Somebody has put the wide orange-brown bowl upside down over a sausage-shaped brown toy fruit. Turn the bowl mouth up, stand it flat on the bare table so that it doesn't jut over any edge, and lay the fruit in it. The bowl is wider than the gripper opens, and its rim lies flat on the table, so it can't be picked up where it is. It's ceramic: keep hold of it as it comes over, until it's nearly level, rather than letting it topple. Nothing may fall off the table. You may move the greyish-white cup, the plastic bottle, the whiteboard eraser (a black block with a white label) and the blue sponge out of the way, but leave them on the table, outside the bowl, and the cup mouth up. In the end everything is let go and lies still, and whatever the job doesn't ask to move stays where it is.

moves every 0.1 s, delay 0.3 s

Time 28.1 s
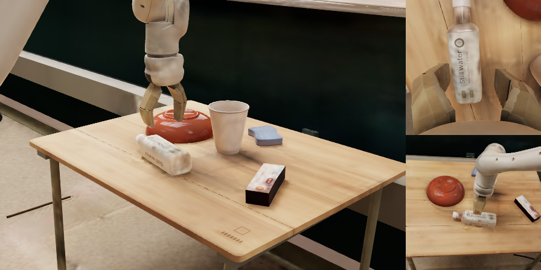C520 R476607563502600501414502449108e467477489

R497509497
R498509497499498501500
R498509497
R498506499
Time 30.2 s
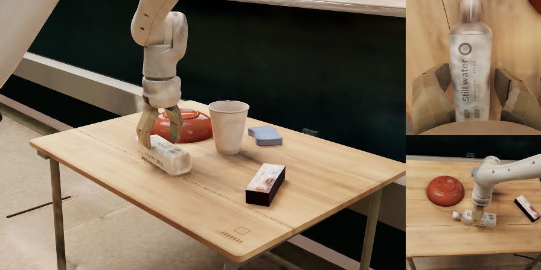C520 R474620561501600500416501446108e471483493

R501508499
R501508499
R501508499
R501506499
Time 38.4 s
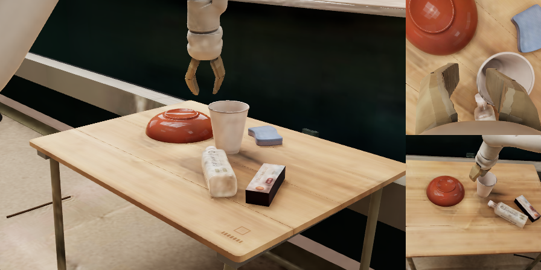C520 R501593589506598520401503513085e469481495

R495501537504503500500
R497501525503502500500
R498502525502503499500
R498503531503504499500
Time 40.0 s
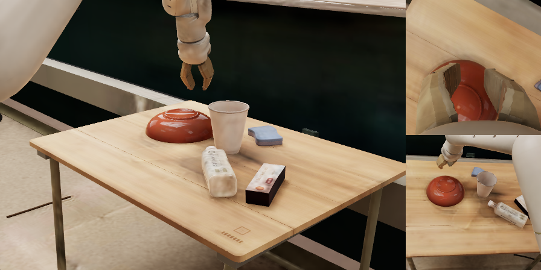C520 R496603635513593535405501533081e465497526

R499512514501502500500
R499510512
R500508509501501499500
R500506507
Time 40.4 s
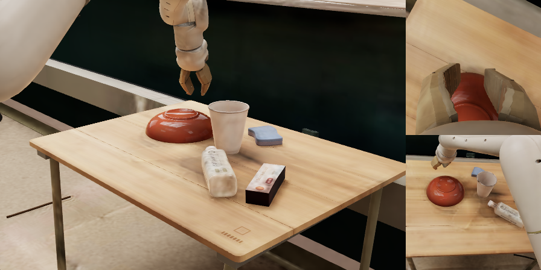C520 R495609643514592537406501535081e463502533

R500505505
R501505505500501500500
R500505505
R500505506501501500500
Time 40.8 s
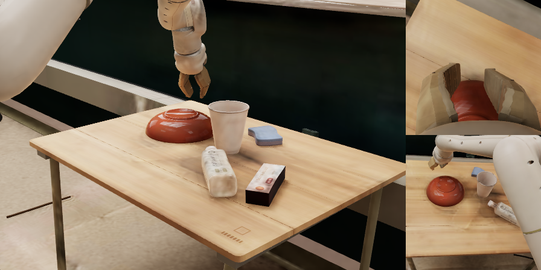C520 R494611647516591538407501536081e462505536

R500504504
R501502501
hold
R502499500
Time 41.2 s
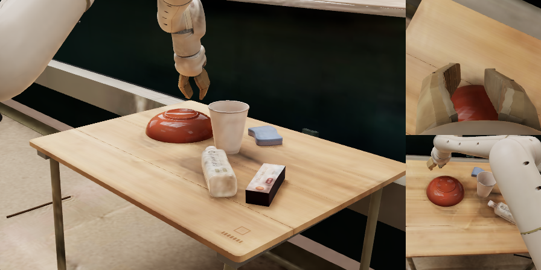C520 R494613649516591539407500537081e462507538

R502499500
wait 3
R501512500
R500523500
R498534499
R498537499
R499527498
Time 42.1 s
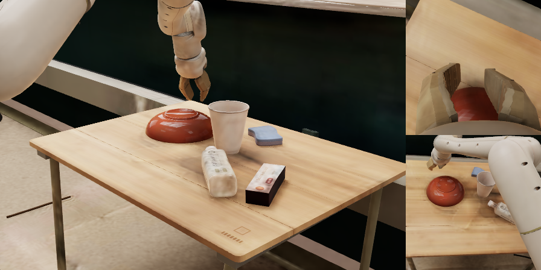C520 R494616649516590539407500538081e462509539

R496515492
R494508487
R493503483
R493499481
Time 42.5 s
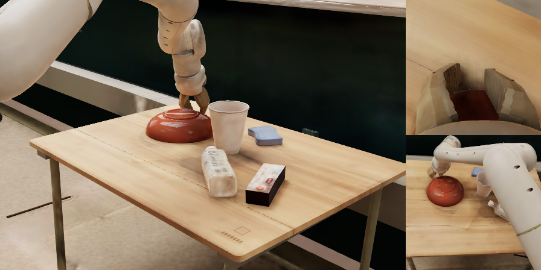C520 R494628648516591539407500537081e462514541

R489500474497500501500
R486501467495500502500
R485502465494500503500
R486502464494500503500
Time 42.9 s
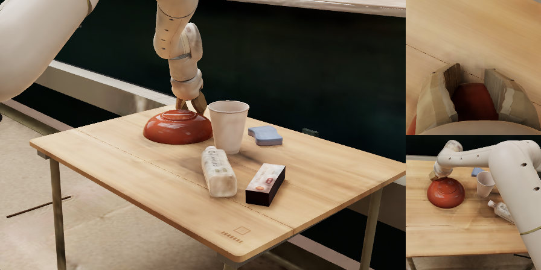C520 R491629642516591539407501538081e463510538

R485502463494500503500
R485502463494500502500
R486502464494500502500
R485502464494500502500
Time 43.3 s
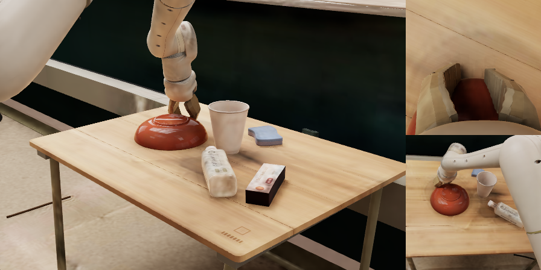C520 R486628629514594533407500537081e464503532

R485502463494501503500
R485502463495500503500
R486501464495500502500
R487500465495500502500
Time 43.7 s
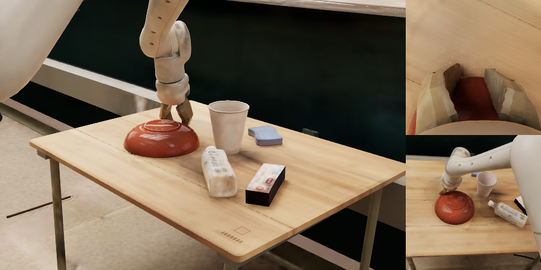C520 R480629615511596525407501538081e465497526

R486499466495500502500
R486499465495500502500
R486499465494500503500
R487499466494500503500
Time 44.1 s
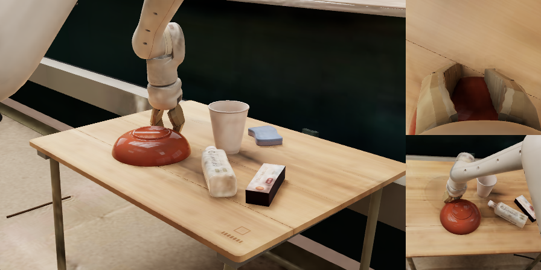C520 R475629601508598519407501537081e465492521

R487499466495500502500
R486500465495500502500
R486500465495500502500
R486499465495500502500
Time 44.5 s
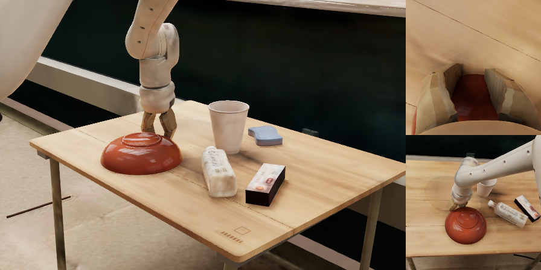C520 R470629588505599511407501537081e466488515

R491499478496500502500
R493499481497500501500
R491499480497500501500
R491500478497500501500
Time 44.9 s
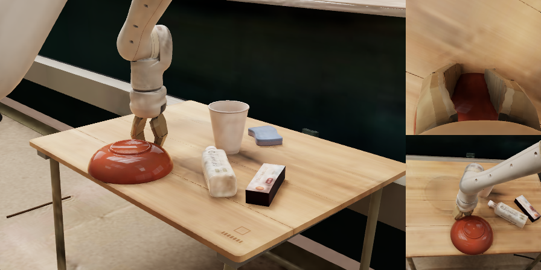C520 R465629575503600505407501537081e465485510

R495500486
R495500489
R495499488499500501500
R495499488
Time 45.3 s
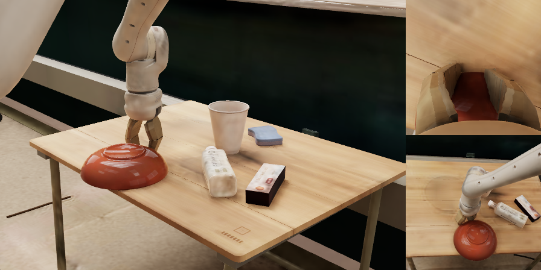C520 R462629568502600501407501537081e465483508

R496500490
R496500491
R496500491
R496500491
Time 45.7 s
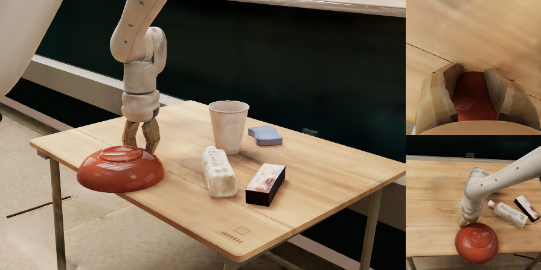C520 R460629565501600500407501537081e465482506

R497500491
R498500493
R499500496
R499500497
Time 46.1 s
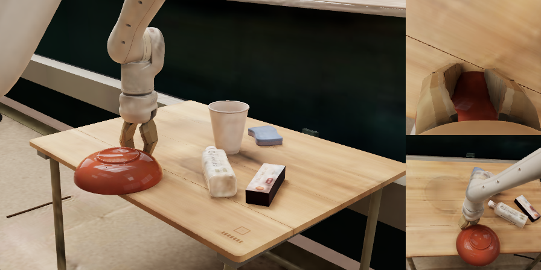C520 R459629562501600501407500537081e465481505

R499500497
R499500498
hold
hold
R500495499501505502500
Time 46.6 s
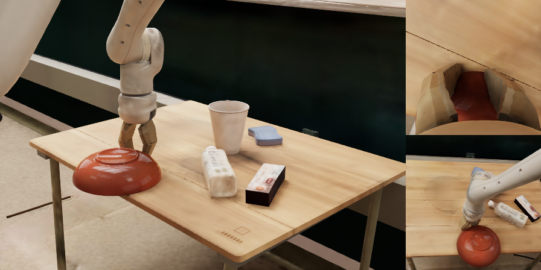C520 R459629561501600500407500537081e465481504

R500489500503511503500
R501483504506515504500
R501480505507516505500
R502479504507517505500
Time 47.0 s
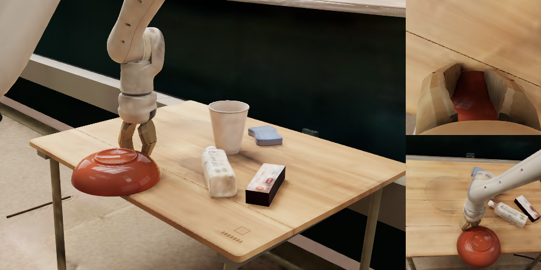C520 R459628560499600501409499542081e465480502

R502479504508518505500
R502480502508518505500
R502481499507517505500
R500482496507517505500
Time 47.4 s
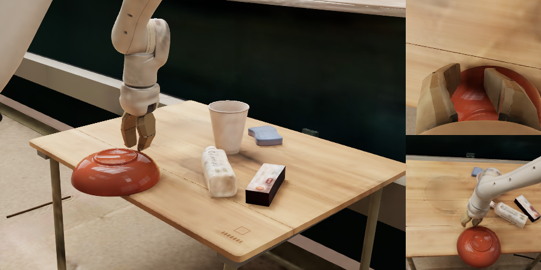C520 R458621562493599511423488562081e465476493

R499483493507517505500e486481482
R498486486507517505495e467464506
R497488482507517504495
R495489480507515502495
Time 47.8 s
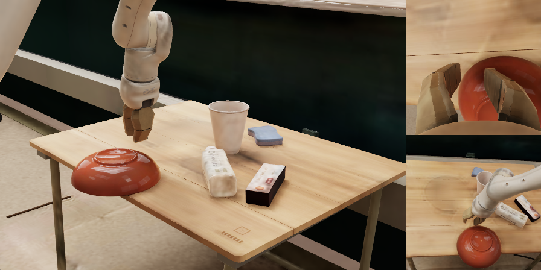C520 R458614560489597523444475579081e462471484

R492490478507515503500e467475515
R491491477506515504495
R491492476507515504500
R491493474507516504494
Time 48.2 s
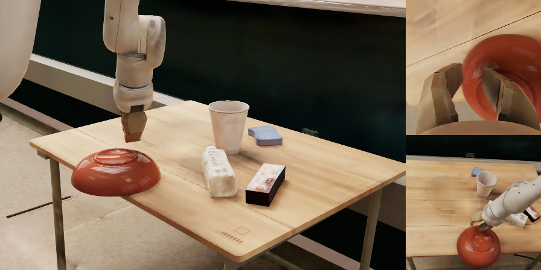C520 R456611550490593536470463588075e449458489

R489494473506516505500e498496472
R490493473507516505495e502498462
R493493471508517505500
R492494470508517505494
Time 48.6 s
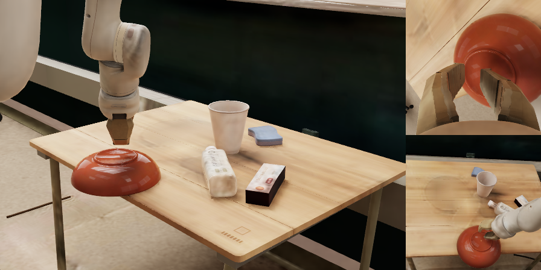C520 R452609539494588546495453588068e443454486

R492495470508517505500
R493499471510516504495
R494502472513515502500
R493508475515511501500e536536462
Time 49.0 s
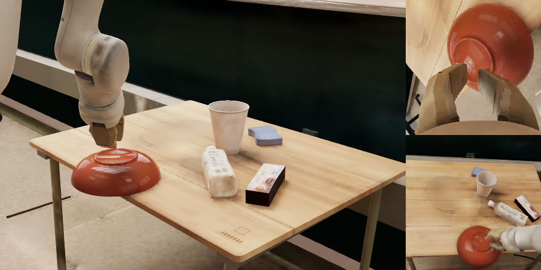C520 R449606528500582557519444581062e445455470

R493511479516508500500e549551458
R498514481518510499500
R497516485518507498500
R494520487517504498500
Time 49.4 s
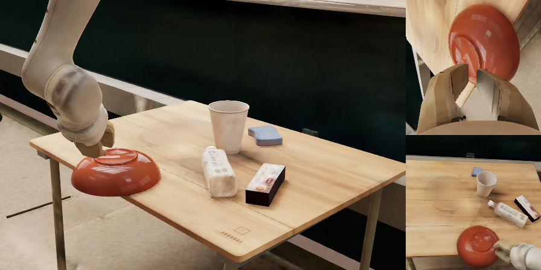C520 R446606519510569572530429563059e455466457

R497521489516503497500e552591481
R498523490515502497495e540590477
R503522490516503495495
R501523492516502494500
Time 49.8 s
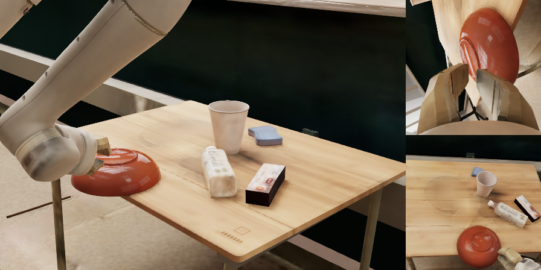C520 R445609514518544588527412538059e478496449

R501524493515501494500
R501523494515501494500e500566465
R502522494515501493500e493561461
R504520492516502493500
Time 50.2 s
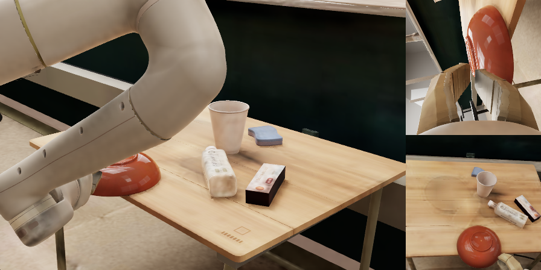C520 R445614512521517596518403513054e489530440

R502520494516501493500
R500519496515500493500e487551478
R500517497512500494500e485541475
R503513496510502495500
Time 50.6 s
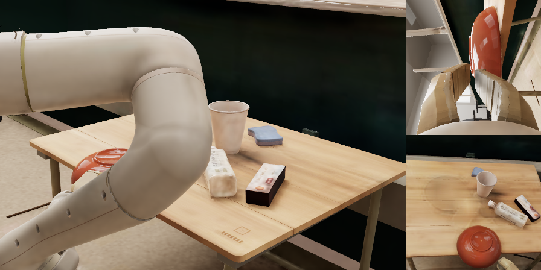C520 R445620511520490597507401488054e488554429

R502508498505501498500
R501508499504500498500e491516487
R501507498508499496500e488520485
R502508497509501496500
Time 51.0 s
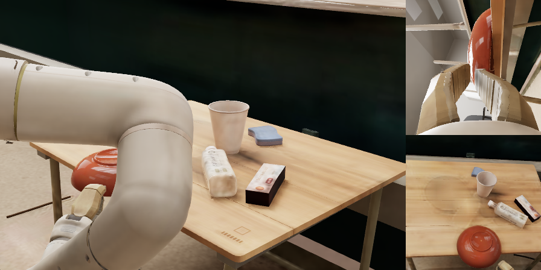C520 R444625509518472594499404472054e484570423

R501509499508501496500
R500506500505500498500
R500504501e494506493
Re495502491
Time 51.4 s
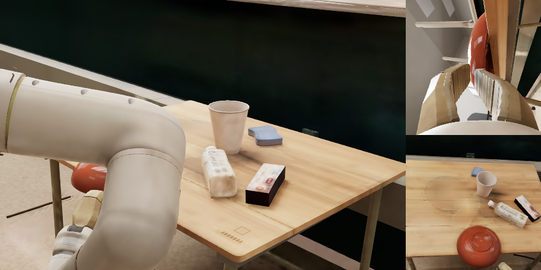C520 R444627508516461591494408461054e480577419

R502500499
hold
hold
hold
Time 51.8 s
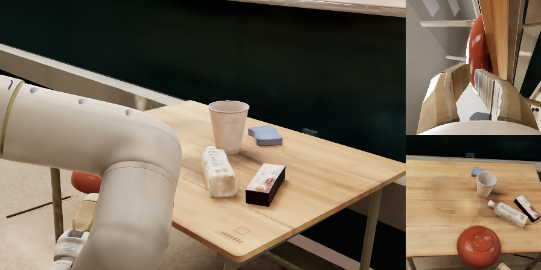C520 R444628509515459590494409459054e479580418

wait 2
R501497505
R502494510
R502493514
R502493513
R502493511e500497499
R502496506e499497496
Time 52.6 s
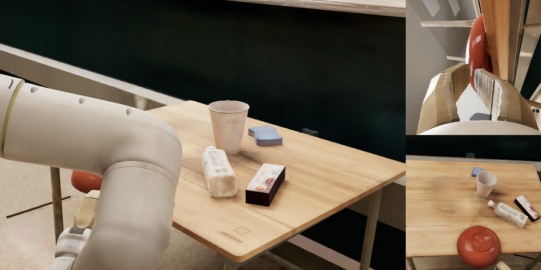C520 R444627511515458590494409459054e479580419

R503496504
R502496506
R502496507
R502496507
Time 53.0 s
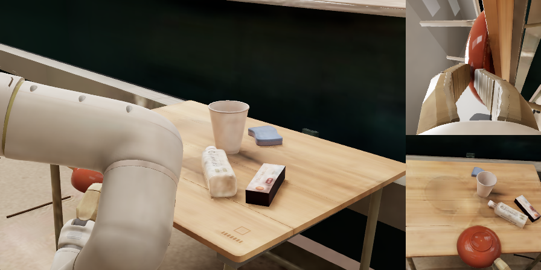C520 R445625515515458590494409459054e479580419

R502496507
R501496505
R501498502500500500460
R501499501500500500460
